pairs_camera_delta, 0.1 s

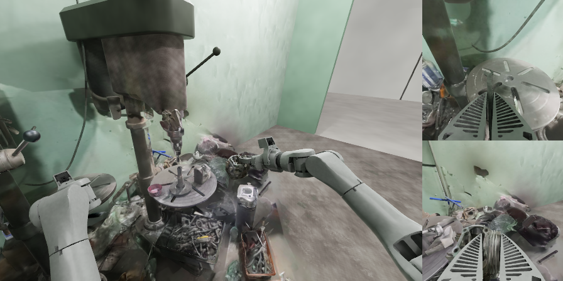R 168 92 855, -39 7 92, 90 -15 40, 35. L -556 241 669, -65 29 70, 62 -33 72, 10. Base. Camera 546, 1 -91 -42

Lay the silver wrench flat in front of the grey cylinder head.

R: position x=+0 y=+0 z=+0 rotation rx=-0.1 ry=+0.0 rz=+0.0 grip=-35 | L: position x=+10 y=-4 z=-2 rotation rx=+0.1 ry=+4.4 rz=+2.2 grip=-4 | base forward=+0 left=+0 turn_left=+0.0
